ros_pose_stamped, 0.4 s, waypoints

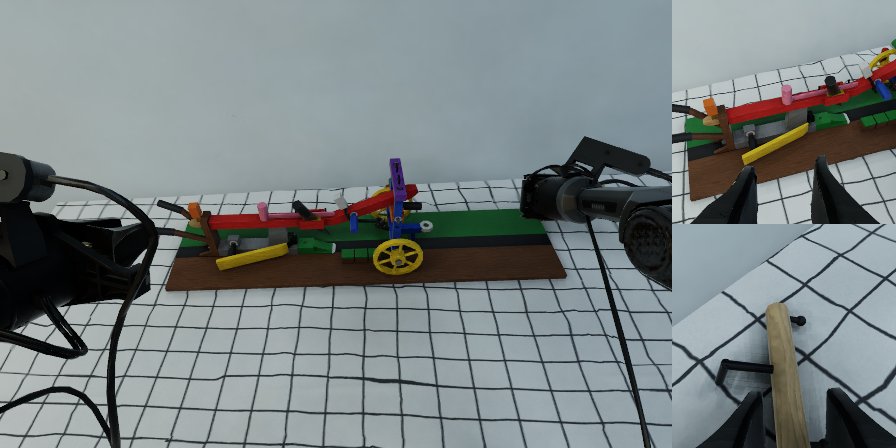R 564 -398 34, 53 -69 -50, -76 -64 7, 26. L 254 223 292, 85 -25 -46, -28 -96 0, 22. Camera -9 26 550, 72 3 -70, 0 -100 -5
right_pose: {position: {x: 0.5641, y: -0.3978, z: 0.0341}, orientation: {x: 0.792, y: -0.351, z: 0.440, w: 0.238}}
right_gripper: {position: 0.0259}
left_pose: {position: {x: 0.2537, y: 0.2229, z: 0.2921}, orientation: {x: 0.844, y: -0.123, z: 0.516, w: 0.076}}
left_gripper: {position: 0.0217}

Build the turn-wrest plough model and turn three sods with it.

right_pose: {position: {x: 0.5780, y: -0.4139, z: 0.0161}, orientation: {x: 0.795, y: -0.349, z: 0.435, w: 0.238}}
right_gripper: {position: 0.0271}
left_pose: {position: {x: 0.2532, y: 0.2231, z: 0.2926}, orientation: {x: 0.844, y: -0.123, z: 0.517, w: 0.074}}
left_gripper: {position: 0.0226}
